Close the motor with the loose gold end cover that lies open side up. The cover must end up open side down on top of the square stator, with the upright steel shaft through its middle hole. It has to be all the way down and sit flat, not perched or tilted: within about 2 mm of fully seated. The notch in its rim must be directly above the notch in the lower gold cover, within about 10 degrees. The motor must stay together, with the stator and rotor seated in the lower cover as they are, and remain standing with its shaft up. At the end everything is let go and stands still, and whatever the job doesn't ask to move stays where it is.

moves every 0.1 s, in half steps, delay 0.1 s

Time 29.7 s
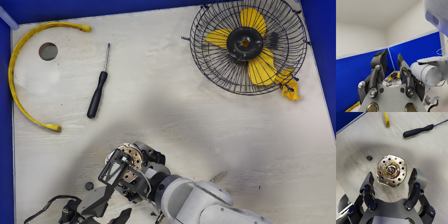C580 R475713259437568537550500586099e584677201 L483640242567444548569525433025e430644140

R498486500
R500480500
R500460500
R498442502
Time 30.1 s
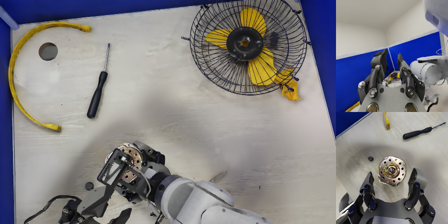C580 R475709259437569536550500586099e584677201 L483640242567444548569525433025e430644140

R496432504
R498432502
R498450502
R498466502
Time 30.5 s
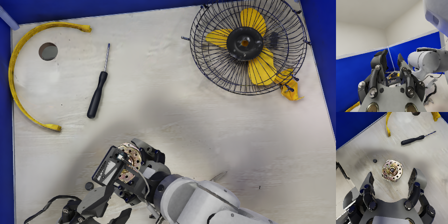C580 R475698259437568537550500586099e582677202 L483640242567444548569525433025e430644140

R500486500
R500494502
hold
hold
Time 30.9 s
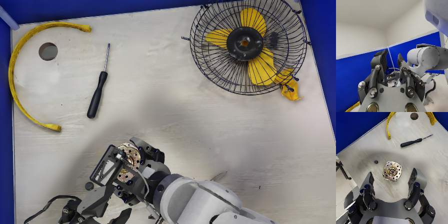C580 R474695259436568537550500586099e581676203 L483640242567444548569525433025e430644140

hold
hold
hold
hold
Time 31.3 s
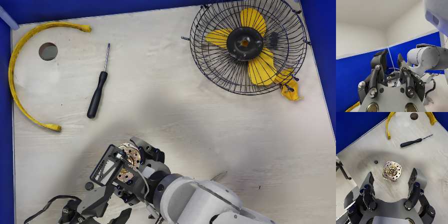C580 R474695259437568537550500586099e581676203 L483640242567444548569525433025e430644140

hold
hold
hold
hold
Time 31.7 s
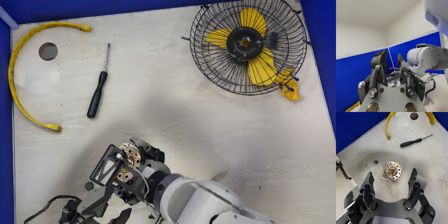C580 R474695259437568537550500586099e581676203 L483640242567444548569525433025e430644140

hold
hold
hold
hold
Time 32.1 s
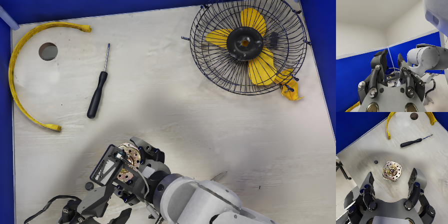C580 R474695259437568537550500586099e581676203 L483640242567444548569525433025e430644140

done
